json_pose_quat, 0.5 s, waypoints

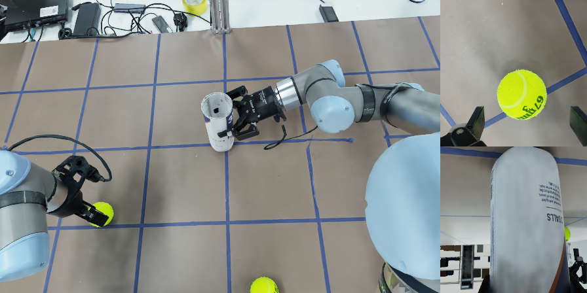R 557 14 130, -17 92 -34, -98 -18 0, 73. L 338 345 86, 0 0 -100, -49 -87 1, 87. Camera 187 -29 799, 41 5 -91, -2 -100 -6
{"right": {"position": [0.557, 0.014, 0.130], "rotation": [0.368, -0.629, 0.525, 0.440], "gripper": 0.073}, "left": {"position": [0.338, 0.345, 0.086], "rotation": [0.003, 0.967, -0.256, 0.000], "gripper": 0.087}}

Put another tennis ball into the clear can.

{"right": {"position": [0.555, 0.013, 0.126], "rotation": [0.364, -0.628, 0.527, 0.441], "gripper": 0.034}, "left": {"position": [0.339, 0.347, 0.034], "rotation": [0.003, 0.967, -0.256, -0.001], "gripper": 0.088}}
